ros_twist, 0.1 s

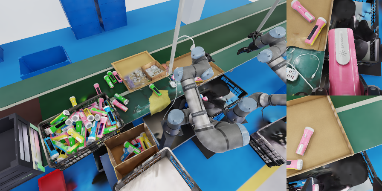R 378 -367 415, 47 -1 -88, 1 -100 2, 87. L 238 74 380, 21 -41 -89, -88 -47 1, 42. Camera -461 643 1186, 58 -11 -81, -18 -98 0

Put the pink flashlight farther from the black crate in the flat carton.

right_twist: {linear: {x: 0.000, y: 0.000, z: 0.000}, angular: {x: 0.00, y: 0.00, z: 0.00}}
right_gripper: {position: 0.087}
left_twist: {linear: {x: 0.002, y: 0.001, z: 0.004}, angular: {x: 0.00, y: 0.00, z: 0.00}}
left_gripper: {position: 0.002}
